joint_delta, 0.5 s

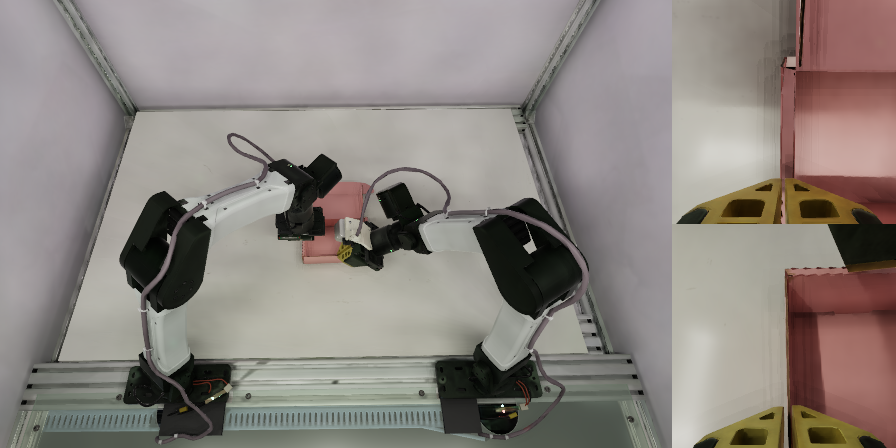R joints 30 103 46 -1 -44 -48, 261 -23 40, -2 80 -60, 100 1 -2, 1. L joints -40 113 84 -57 -5 -41, 304 67 56, 12 2 -99, 2 -100 -2, 0. Camera -112 -5 852, 49 -1 -87, -2 -100 0

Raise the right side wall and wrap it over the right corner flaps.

R500500500500500500499 L500485521479501500500
